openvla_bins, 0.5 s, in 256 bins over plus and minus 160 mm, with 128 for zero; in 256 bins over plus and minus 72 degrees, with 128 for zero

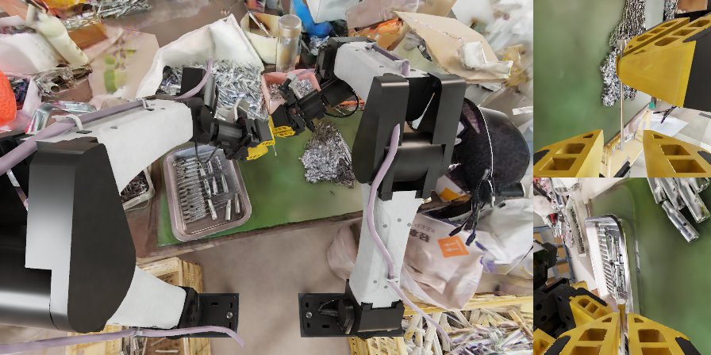R 16 -119 548, -81 41 41, 54 28 79, 4. L 0 -77 518, 80 10 59, 56 -48 -68, 27. Camera 550, 0 -44 -90

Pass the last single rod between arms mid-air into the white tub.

129 128 128 128 128 128 0 129 128 128 128 128 128 75
